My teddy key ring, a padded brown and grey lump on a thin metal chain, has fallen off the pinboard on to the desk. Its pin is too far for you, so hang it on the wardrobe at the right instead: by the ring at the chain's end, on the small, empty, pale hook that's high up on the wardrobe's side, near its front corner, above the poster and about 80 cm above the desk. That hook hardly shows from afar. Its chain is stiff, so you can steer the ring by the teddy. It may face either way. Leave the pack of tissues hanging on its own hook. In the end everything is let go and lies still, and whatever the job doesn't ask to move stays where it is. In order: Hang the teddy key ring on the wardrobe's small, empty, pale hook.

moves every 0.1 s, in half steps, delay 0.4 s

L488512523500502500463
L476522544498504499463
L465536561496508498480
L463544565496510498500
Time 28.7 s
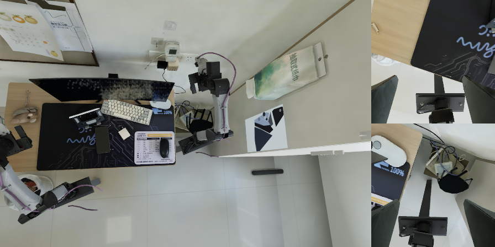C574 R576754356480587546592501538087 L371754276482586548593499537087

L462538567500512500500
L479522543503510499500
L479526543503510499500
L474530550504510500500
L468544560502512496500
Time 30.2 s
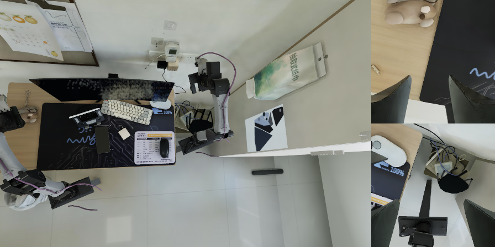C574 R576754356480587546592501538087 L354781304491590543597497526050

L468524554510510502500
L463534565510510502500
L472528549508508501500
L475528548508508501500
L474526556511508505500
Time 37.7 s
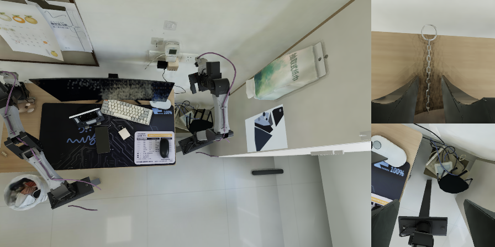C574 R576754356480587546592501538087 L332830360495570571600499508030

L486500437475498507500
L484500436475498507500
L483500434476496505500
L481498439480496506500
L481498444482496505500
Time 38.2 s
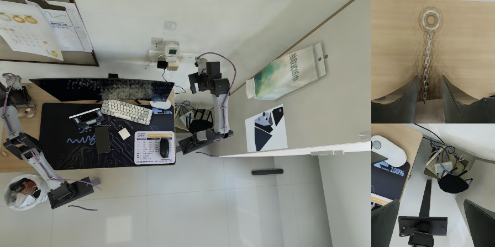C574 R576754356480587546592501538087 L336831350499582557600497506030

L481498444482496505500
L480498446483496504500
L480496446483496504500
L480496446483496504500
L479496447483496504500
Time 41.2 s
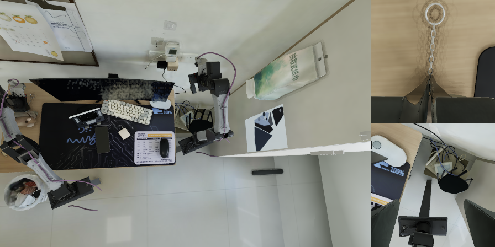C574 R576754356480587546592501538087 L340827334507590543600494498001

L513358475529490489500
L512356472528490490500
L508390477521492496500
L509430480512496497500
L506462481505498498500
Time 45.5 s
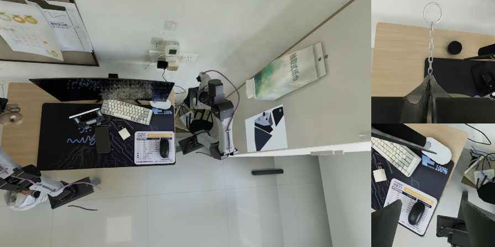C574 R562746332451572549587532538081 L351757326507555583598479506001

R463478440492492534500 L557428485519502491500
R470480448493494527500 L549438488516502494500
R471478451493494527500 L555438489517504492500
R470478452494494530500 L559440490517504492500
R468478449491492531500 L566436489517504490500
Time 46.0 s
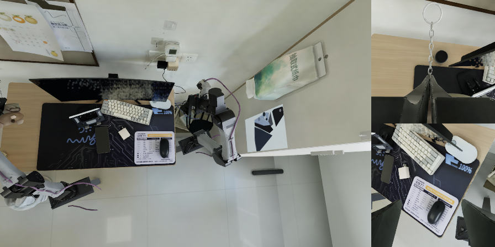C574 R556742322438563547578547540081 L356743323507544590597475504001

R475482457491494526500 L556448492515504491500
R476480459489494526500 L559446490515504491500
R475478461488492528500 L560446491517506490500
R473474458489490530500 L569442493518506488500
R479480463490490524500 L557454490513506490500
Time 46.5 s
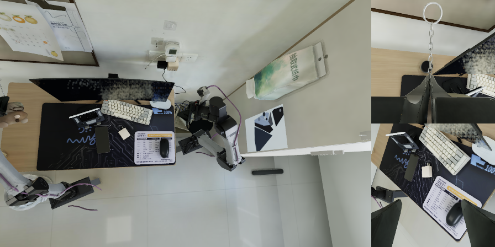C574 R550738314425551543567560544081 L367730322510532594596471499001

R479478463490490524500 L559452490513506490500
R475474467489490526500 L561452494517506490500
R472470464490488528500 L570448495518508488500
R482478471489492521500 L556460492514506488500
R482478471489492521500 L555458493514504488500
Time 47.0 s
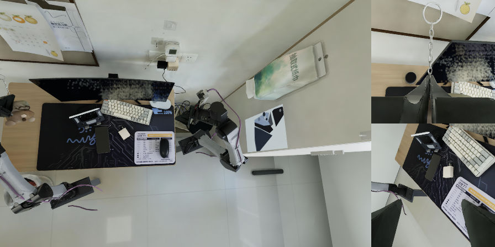C574 R545734308416540538554571545081 L377719320515520597594468492001

R479472473489492526500 L559458495514506487500
R474468474488490528500 L567452496516508487500
R485478480489494519500 L549464497514504488500
R483478479488492519500 L547462496514502488500
R480472481488492523500 L551460498514504487500
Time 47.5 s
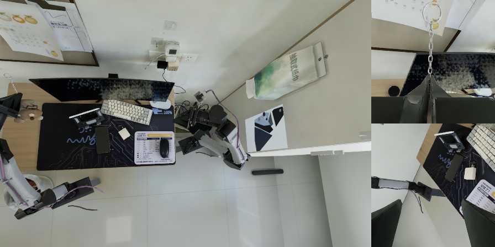C574 R539728303408526529537581546081 L390708319523506597591465480001

R476466479489490526500 L562454498518506484500
R485476480489494519500 L546466498513504486500
R484476482488494519500 L545466496513504486500
R482470486488494523500 L548460499515504485500
R478466486487492525500 L562454498519508482500
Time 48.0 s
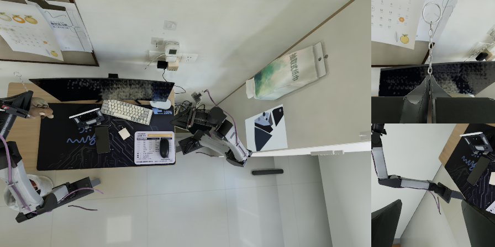C574 R534722301403513522522587544081 L402699319531493595588463469001

R486478487488494517500 L545466498512504483500
R485478485486494518500 L543466497512504483500
R480472487487494520500 L547460496514506482500
R476468485485492524500 L560452493519508480500
R483482495487496516500 L538470497512504483500
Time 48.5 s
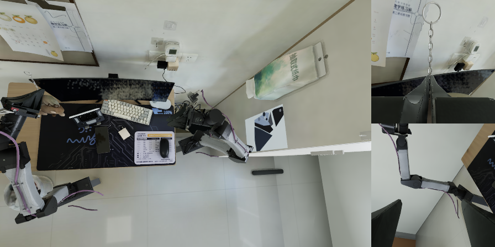C574 R529716297401498514504591540081 L416689317539477589581462455001

R480486496485494515500 L538472497510504482500
R475480492484492517500 L544464495515506480500
R473472486482490521500 L558456492518510479500
R473474486482490523500 L558460492517512477500
R477474488482490523500 L558462497515512476500
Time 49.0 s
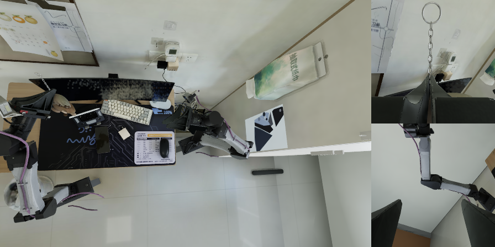C574 R526709294402483508487593535081 L427681315544464582573461444001

R479478489481490520500 L555470504510512476500
R481478489480490522500 L556478511508512475500
R481478488479488524500 L558474508511512474500
R482482490479490519500 L555472504510512476500
R485484489479488519500 L555472500511512474500
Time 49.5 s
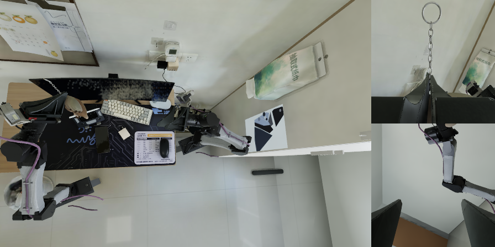C574 R521702290406466501468591528081 L440670308549446568561466429001

R490482489477488523500 L557468494514512473500
R491484490480488522500 L554468491513512475500
R492488492479488519500 L553466488511512474500
R492486492478488521500 L556460481515512471500
R495488491479488519500 L553462479515512471500
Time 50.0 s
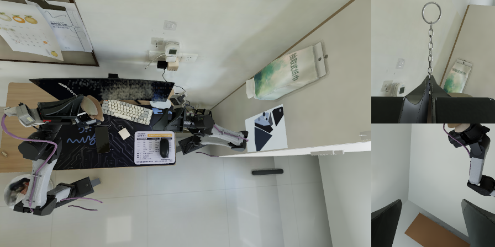C574 R518695286415447496447584514081 L456663304550430552544469416001

R494492493479488517500 L553468477515510471500
R502488494478488521500 L556472476513510471500
R502490494481488520500 L555476478512510472500
R497494497479488517500 L558480477512508472500
R496496498479488517500 L555486478510504472500
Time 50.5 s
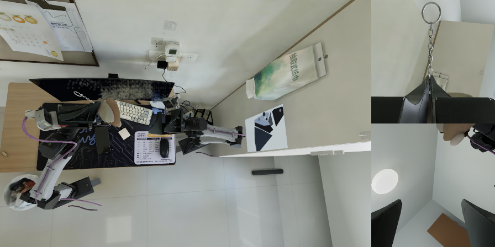C574 R516692283425434495434575500081 L469656296544417535528476407001

R498496499482488516500 L553490479508502475500
R497498501484490511500 L542494490504500480500
R493494501486492507500 L531494494503498482500
R494488499489494506500 L523496492503496484500
R495484502491494507500 L522498494502496486500
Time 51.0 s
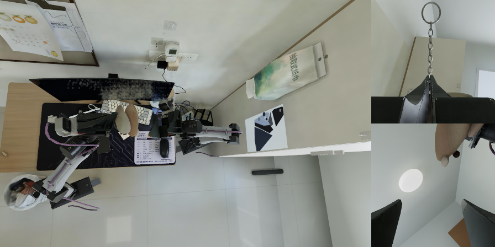C574 R517689281438421497422561488081 L483653287533408520513483402001

R502476501493496510500 L519500497501496487500
R509470500494496513500 L517500501498496488500
R512466498494496513500 L516502503498496488500
R512468498495496511500 L516502503500496489500
R512468498495496511500 L516502503500496491500
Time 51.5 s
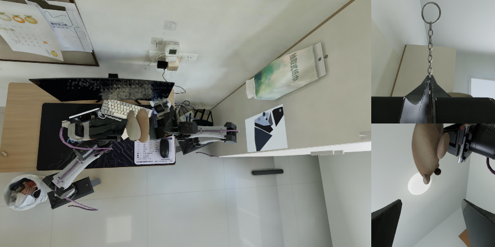C574 R514690282440420499422559481081 L488652283526405515510487401001

R512468498495498511500 L517504505499496493500
R512472498496498509500 L511502505497496492500
R513476499497498507500 L508502508496496494500
R513476499497498507500 L505500509496496494500
R514476497499498508500 L502500510498496495500
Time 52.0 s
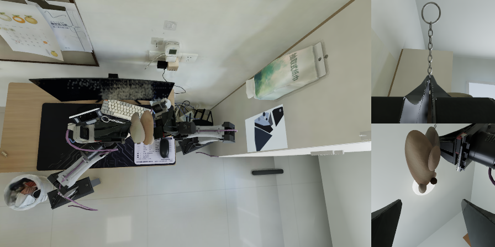C574 R514688282443418500420556479081 L491653281523403513509489401001

R514476497499498508500 L502500510498496495500
R514476497499498508500 L504502511497496497500
R514476497499498508500 L506504511497496497500
R516476498499498508500 L506504511497496497500
R516476498499498508500 L506504511497496497500
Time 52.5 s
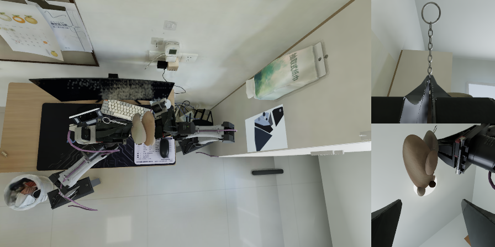C574 R513688282443418501420556479081 L491652280522403513509489401001

R513482499 L506504511497496497500
R510486498 L506504511497496497500
R510486498 L507504509
R509486500 L504502506
R509486500
R510486498 L496496498
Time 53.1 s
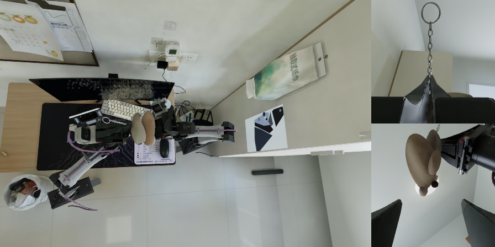C574 R514687282444417501419554478081 L491652281521403513510488401001

R509486500 L496496498
R509486500
R509486500
R509486500
R509486500
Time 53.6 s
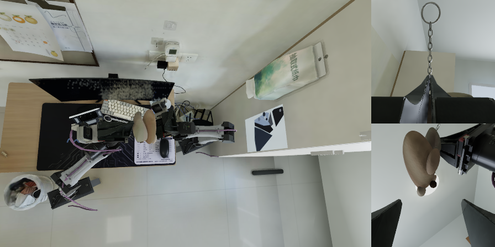C574 R514687282444417501419554478081 L492653282520403515510487401001

R507488499
R504494500
R503498499
hold
hold
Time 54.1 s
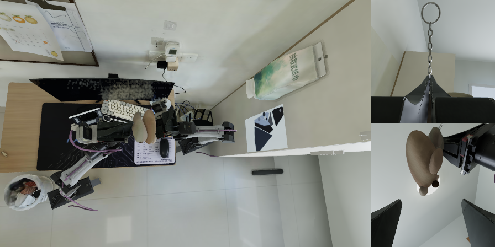C574 R515685282445416501418553478081 L492653282520403515510487401001

R496478500496500498500
R491456500494500499500
R481434503493498501500
R472426505493498501500
R465438505
R468450504
R475468502
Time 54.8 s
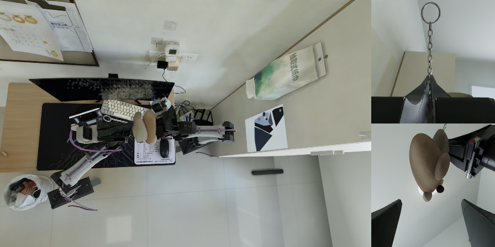C574 R514678281446416502418552476081 L492653282520403515510487401001

R482478501
R487492501
R491498500
R491502500
R491504500
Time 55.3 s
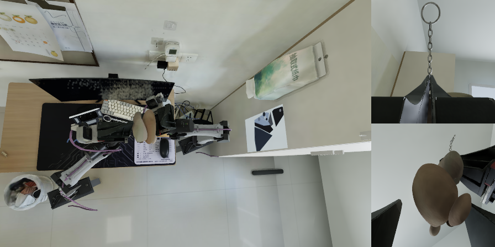C574 R509668282447415504418551475081 L492653282520403515510487401001

R491504500
R491504500
R491504500
R492504499
R492504499
R494504499
R496504500
R496504500
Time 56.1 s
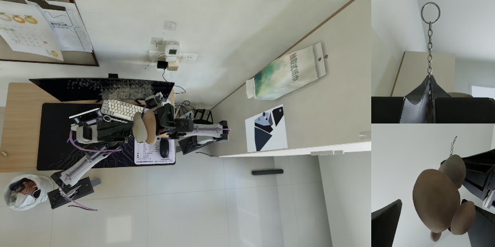C574 R508667282447416504418551475081 L492653282520403515510487401001

R494504499
R496504500
R494504499
R496504500
R496504500
R494504499
R494504499
R494504499
R496504500
R496504500
R496504500
R496504500
R496504500
R496502500499500497460
R496502500499500497460
R500502500501500498460
R504498500499502502460
R504498500499502502460
R504498500499502502460
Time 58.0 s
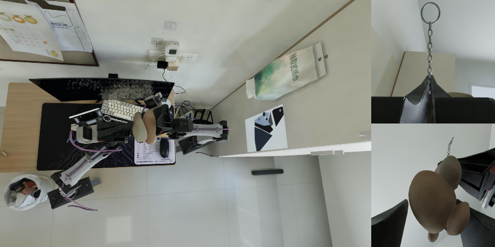C574 R507667282445417504419553474047 L492653282520403515510487401001

R504498500502500501460
R504498500
R504498500
R504498500
R504498500
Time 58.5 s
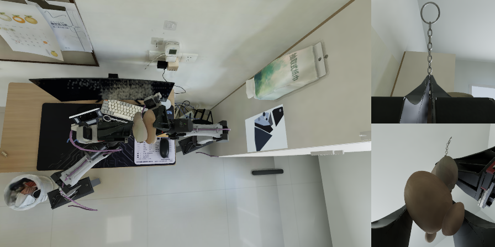C574 R507667282445417504419552474045 L492653282520403515510487401001

R504498500
R504498500
R504498500
R504498500
R504498500
R504498500
R504498500
R505498498
R505498498
R503498497
R503498497
R505498498
R504498500
R504498500
R505498498
R503498497
R505498498
R503498497
R505498498
R505498498
R504498500
R505498498 L500500500500500500535
R503498497 L500500500500500500535
R503498497 L500500500500500500523
R504498500
R504498500
R503498497
R503498497 L496508498
R505498498 L494516498
R516494498500500504490 L488540497
R528490497501502507490 L483558495
R546486498502502512490 L462562488497502507500
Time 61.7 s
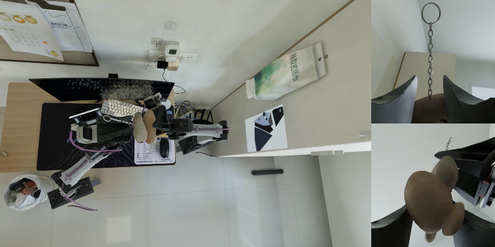C574 R507667282445417504419552474045 L491652282519403515510487401035

R562482498502504516490 L448560484497502512500
R555486498503504514490 L445542485500502511500
R560490498503504514490 L436532481502502510500
R564496497503504514490 L433536480501504513500
R562498498503504512490 L437538484501504513500
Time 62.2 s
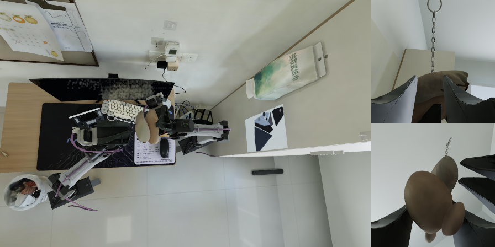C574 R512665282450414504416548475045 L488664281521404516510486402035

R571494496503506514490 L441528481501506513500
R576494496502506516490 L444522482501506513500
R580496497504506517490 L445524485500506515500
R556500496502504512490 L460520487499506513500
R554502497502504512490 L472518488499508513500
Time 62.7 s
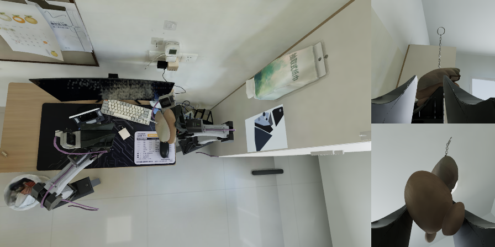C574 R527660282461408504410537477045 L474669278525405516512486402035

R556504496502506512490 L479520493498506514500
R565502495503506514490 L477522499495506515500
R554502495502504512490 L482520497496504514500
R556502496501504513490 L492516494498504510500
R554506495502504512490 L499516497497504507500
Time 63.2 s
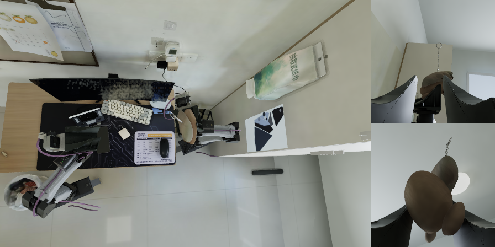C574 R543657281473404504405526480045 L465670276530406514511488401035

R561506496503504514490 L503518503497502507500
R548506495502504512490 L502518505495500507500
R551506494502504512490 L501518507495500507500
R553506494502504512490 L499518506496500505500
R561506494503504514490 L500516504498500506500
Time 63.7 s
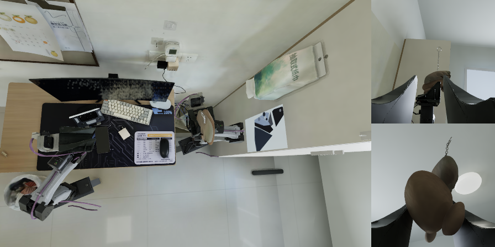C574 R560655281487401503402513483045 L462670275533407513509489401035

R542508494502504510490 L500516504496500505500
R544508493504504511490 L500516504496500505500
R549508493503504512490 L500516504496500505500
R564508493504504517490 L500516504496500505500
R548506495503504512490 L500516504498500506500
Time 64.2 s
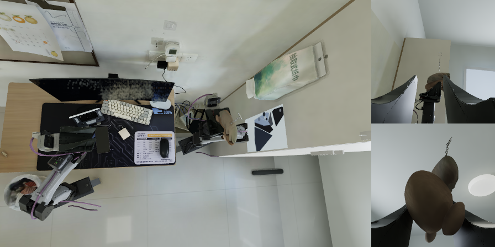C574 R578653280502400503401497485045 L462671275534407514509489401035

R548506495503504512490 L500516504496500505500
R553506493503506514490 L500516504496500505500
R573506492503506519490 L498516504
R561504494502506516490 L500516504496498505500
R563504495504506517490 L500516504496498505500
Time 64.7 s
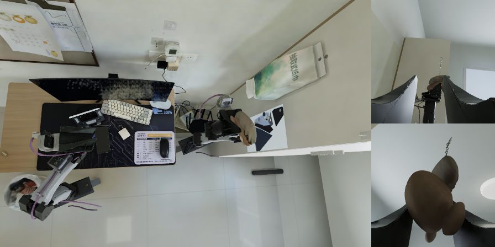C574 R591653280514401502402486486045 L462671275534407514509489401035

R568504494504508517490 L498514504
R583504494504508521490 L498514504
R571504496503506519490 L498514504
R570506495503506519490 L498514504
R566508494502506516490 L498514504
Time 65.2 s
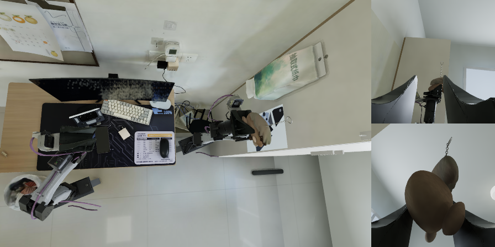C574 R605654279525403501404475488045 L462671275534407514509488401035

R579510495502506520490 L497510501
R567508496502502516490 L498506499
R562510498502502516490
R552508496502502512490 L502504501
R549508497502502512490 L501504503
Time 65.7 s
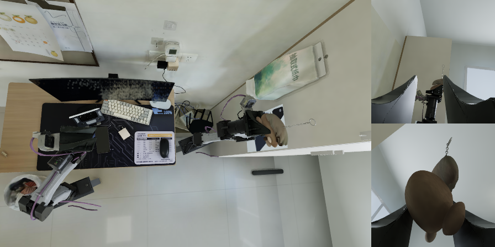C574 R620655279537407499407463492045 L462672276535407515509487401035

R547508496500502509490 L501504503
R529506497501502507490
R520504498
R514502497502502501490
R516504498
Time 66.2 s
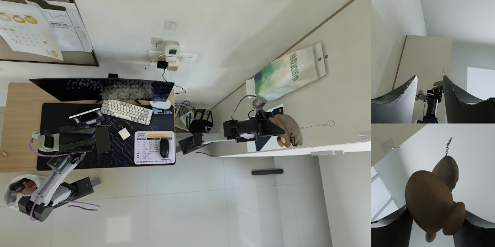C574 R635657279549413498413452493045 L462672276535408515510487401035

R517504496499502502490
R514502497
R511500500499500502490
R512500503
R506502501
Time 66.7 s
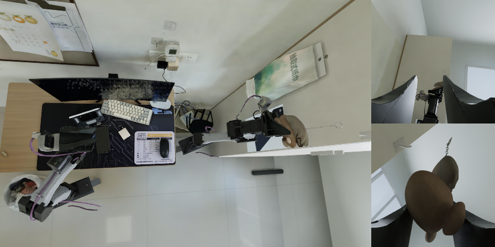C574 R640658279552414497414449494045 L462673276535408516510487401035

R502502501
hold
R493498501
R493498501
R493498501
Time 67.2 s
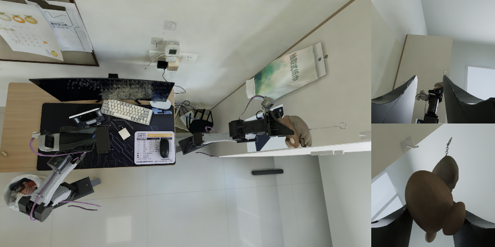C574 R643658279554416497416447494045 L462673276536408516510487401035

R493498501
R493498501
R493498501
R493500501
R495500502
R495500502
R496500500
R496500500
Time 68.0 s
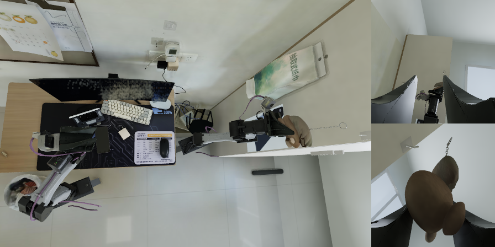C574 R643658279553415497415447494045 L462673276536408516510487401035

R495500502
R495500502
R496500500
R496500500
R496500500
R496500500
R496500500
R495500502
R495500502
R495500502
R495500502
R495500502
R512502497500502500490
R527502492500506500490
R549506487500508500490
R560508482498510504490
R562510483499510506490
R554508486499506506490
R540506489500506504490
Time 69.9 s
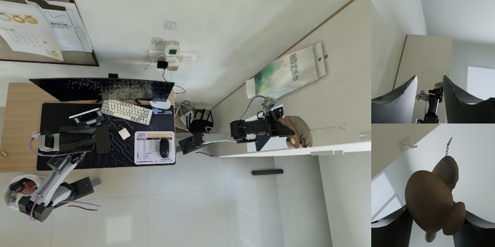C574 R644658278550413496413450495045 L462673276536408516510487401035

R533506488500506504490
R530506491
R528504490
R528504490
R528504490499504502490
